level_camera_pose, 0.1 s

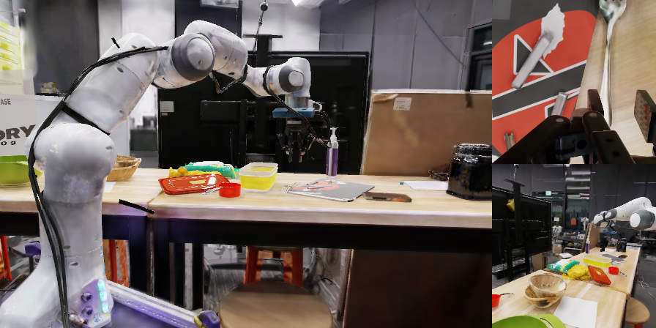R 181 130 1113, 1 100 -2, -92 1 40, 30. Camera 229, 0 14 99, 100 -2 0
R545533528501600498408501540030

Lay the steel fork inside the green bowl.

R539535516502600500408502539046
